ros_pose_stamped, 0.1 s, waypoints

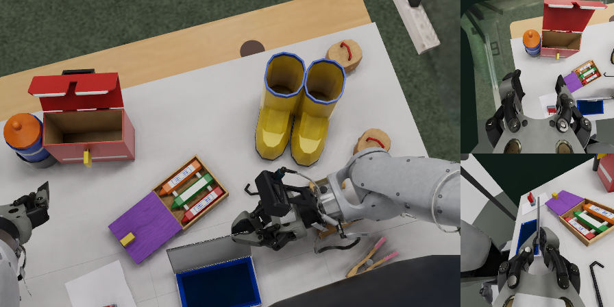R 310 -6 84, -6 97 -23, 92 -4 -40, 2. L 439 283 223, 63 -9 -77, -13 -99 0, 65. Camera 193 38 1048, 26 -7 -96, -28 -96 0
right_pose: {position: {x: 0.3096, y: -0.0058, z: 0.0836}, orientation: {x: -0.645, y: -0.445, z: -0.323, w: 0.531}}
right_gripper: {position: 0.0022}
left_pose: {position: {x: 0.4389, y: 0.2834, z: 0.2228}, orientation: {x: 0.938, y: -0.063, z: 0.339, w: 0.023}}
left_gripper: {position: 0.0651}

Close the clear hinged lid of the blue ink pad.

right_pose: {position: {x: 0.2854, y: -0.0057, z: 0.0870}, orientation: {x: -0.591, y: -0.531, z: -0.421, w: 0.438}}
right_gripper: {position: 0.0000}
left_pose: {position: {x: 0.4388, y: 0.2837, z: 0.2231}, orientation: {x: 0.938, y: -0.062, z: 0.339, w: 0.023}}
left_gripper: {position: 0.0653}
